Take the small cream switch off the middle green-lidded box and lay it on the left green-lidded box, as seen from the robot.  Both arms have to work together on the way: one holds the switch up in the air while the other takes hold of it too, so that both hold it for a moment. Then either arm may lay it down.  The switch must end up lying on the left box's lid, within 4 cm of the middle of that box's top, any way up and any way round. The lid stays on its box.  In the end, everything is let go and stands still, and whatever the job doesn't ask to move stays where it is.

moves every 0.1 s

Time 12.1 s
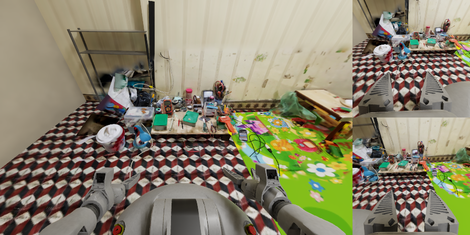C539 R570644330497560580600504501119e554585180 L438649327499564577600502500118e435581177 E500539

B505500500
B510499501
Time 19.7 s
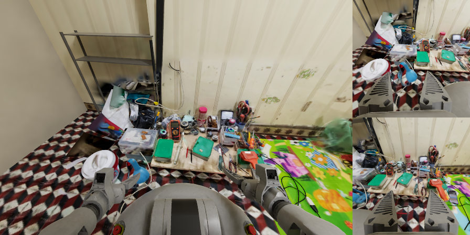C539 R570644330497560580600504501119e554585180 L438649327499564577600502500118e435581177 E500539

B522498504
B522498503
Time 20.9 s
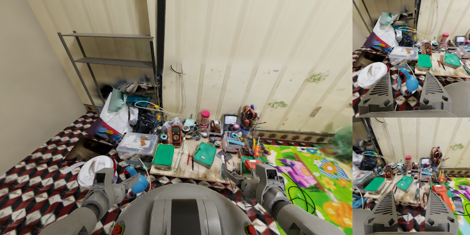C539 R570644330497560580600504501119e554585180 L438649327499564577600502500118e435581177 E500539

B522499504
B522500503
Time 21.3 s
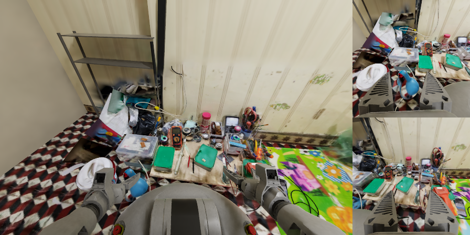C539 R570644330497560580600504501119e554585180 L438649327499564577600502500118e435581177 E500539

B522499503
B522499503
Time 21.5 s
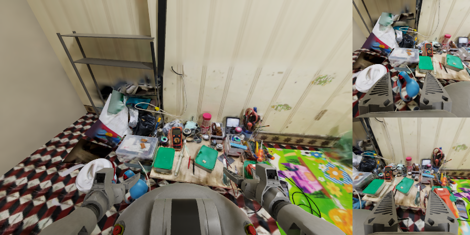C539 R570644330497560580600504501119e554585180 L438649327499564577600502500118e435581177 E500539

B522499503
B522499503
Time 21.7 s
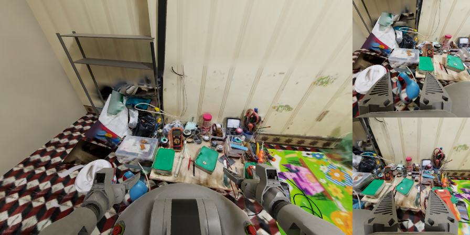C539 R570644330497560580600504501119e554585180 L438649327499564577600502500118e435581177 E500539

B522499504
B522499504
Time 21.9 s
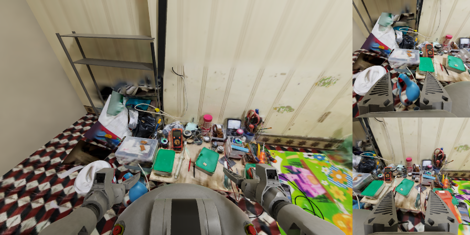C539 R570644330497560580600504501119e554585180 L438649327499564577600502500118e435581177 E500539

B522499503
B517500502
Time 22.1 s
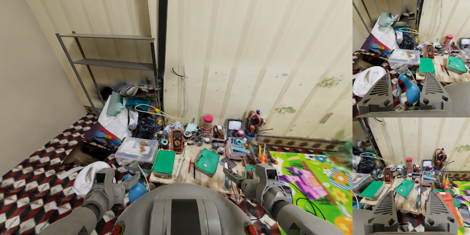C539 R570644330497560580600504501119e554585180 L438649327499564577600502500118e435581177 E500539

B512500501
B507501501
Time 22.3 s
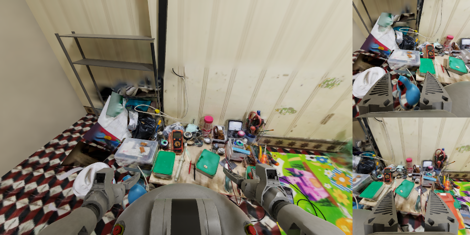C539 R570644330497560580600504501119e554585180 L438649327499564577600502500118e435581177 E500539

hold
hold
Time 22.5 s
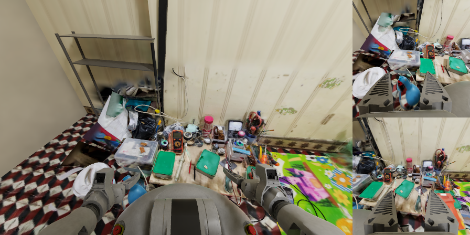C539 R570644330497560580600504501119e554585180 L438649327499564577600502500118e435581177 E500539

hold
hold
R496506506500498500460
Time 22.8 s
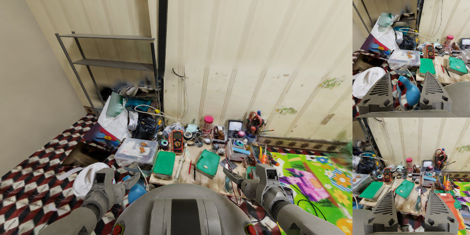C539 R570644330497560580600504501119e554585180 L438649327499564577600502500118e435581177 E500539

R492512512499497499460
R485524525497493498460
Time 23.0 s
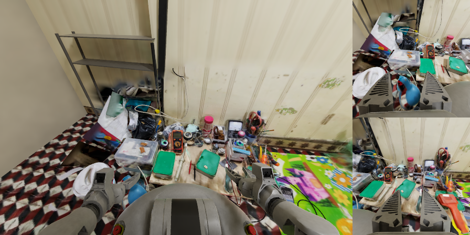C539 R568649333495561579600503504070e556589185 L438649327499564577600502500118e435581177 E500539

R480534534496490498460
R477539540496486497468
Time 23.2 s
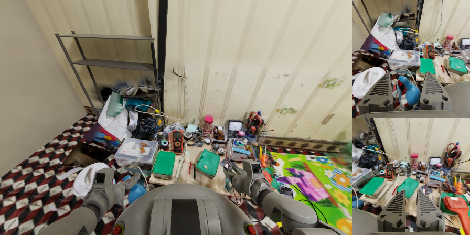C539 R564655338491563577600502509041e559594190 L438649327499564577600502500118e435581177 E500539

R477542541495483496492
R479544541493479494500
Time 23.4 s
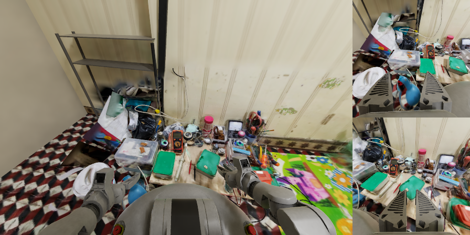C539 R557667347481568571597501525031e568601204 L438649327499564577600502500118e435581177 E500539

R481545541492476493500
R487544538491474493500
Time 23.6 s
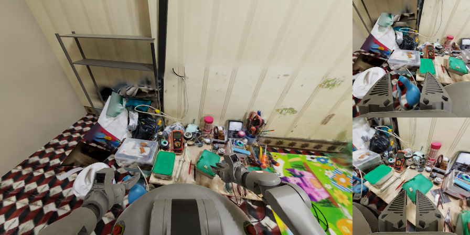C539 R551677353471574561590500543031e578605219 L438649327499564577600502500118e435581177 E500539

R492542535491472492500
R497532531493475493500
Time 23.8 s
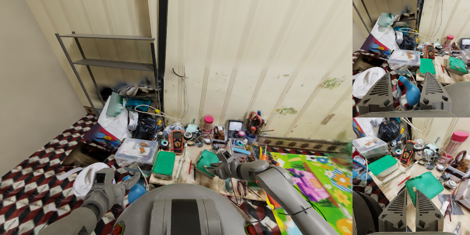C539 R548685356464578551582501557031e585605231 L438649327499564577600502500118e435581177 E500539

R503524529494478493500
R503514521496484495500
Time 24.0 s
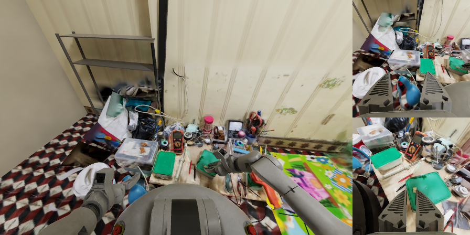C539 R547693360459583539570501571031e590603246 L438649327499564577600502500118e435581177 E500539

R506505519499490496500
R502502509500495498500
